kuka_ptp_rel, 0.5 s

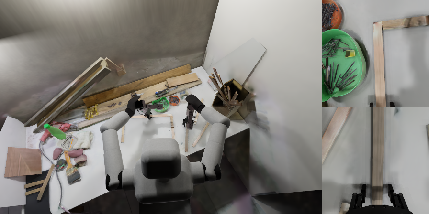R joints 84 29 -124 -53 -1 -57 55, 437 -247 16, -27 6 -96, 21 98 0, 44. L joints -83 13 119 -48 -44 18 -47, 559 60 34, 12 -27 -95, -99 4 -14, 33. Camera -118 2 1311, 51 -3 -86, -9 -100 -2

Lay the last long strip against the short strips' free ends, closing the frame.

R: PTP_REL {A1 -0.19, A2 -0.16, A3 0.11, A4 -0.03, A5 -0.62, A6 0.03, A7 -0.21}
R: GRIP(28.7)
L: PTP_REL {A1 -2.44, A2 4.91, A3 -0.49, A4 -6.69, A5 -1.10, A6 2.73, A7 1.05}
L: GRIP(70.4)
